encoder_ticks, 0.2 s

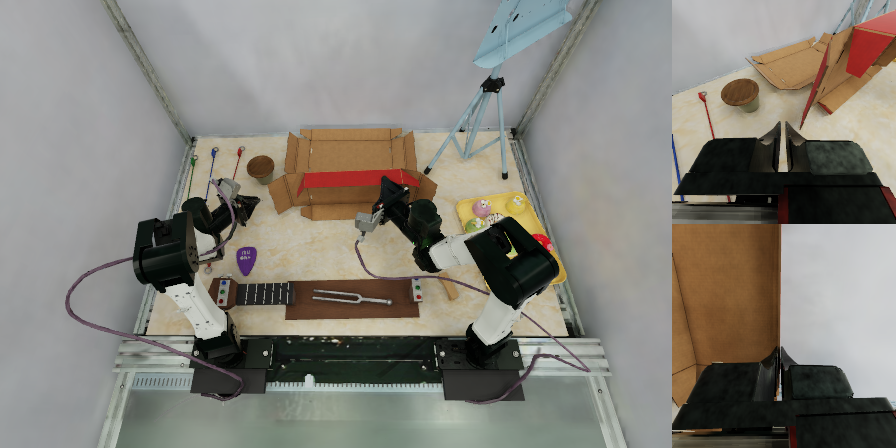R joints 31 98 33 64 -6 -91, 411 -87 182, 80 59 -3, 4 0 100, 3. L joints 14 106 33 62 52 7, 415 277 99, 78 -62 -12, -62 -79 2, 7. Camera -162 0 960, 50 4 -87, 1 -100 -4
2396,3162,2424,2771,1980,1017,3,2208,3249,2424,2752,2641,2129,7

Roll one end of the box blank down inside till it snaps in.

2396,3170,2419,2755,1987,1014,0,2208,3249,2424,2752,2641,2129,7
